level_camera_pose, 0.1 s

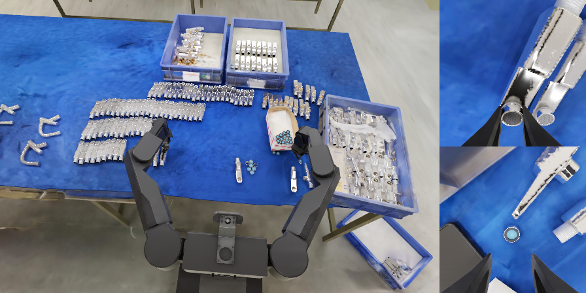R 457 1158 648, 17 97 -18, -74 1 -67, 44. L -301 1170 716, -1 99 -12, -92 -6 -38, 23. Camera 1220, 1 86 52, 100 -1 0
R614789412517597482426501433044 L425792429499599488408494462023

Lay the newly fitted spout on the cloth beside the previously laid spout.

R615791411517597481425500433045 L423789430499600490409496459011
